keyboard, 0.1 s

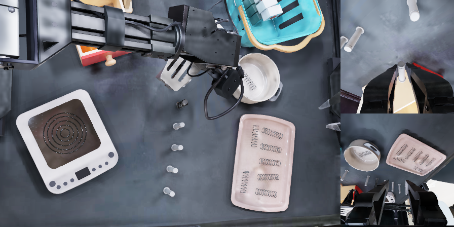R 440 540 60, -44 88 -15, 32 0 -95, 32. L 141 639 198, -16 96 25, -60 11 -79, 10. Camera 715, 22 97 10, 98 -22 0

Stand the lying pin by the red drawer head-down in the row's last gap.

L> d1 r7 k1 q2 l4 x10
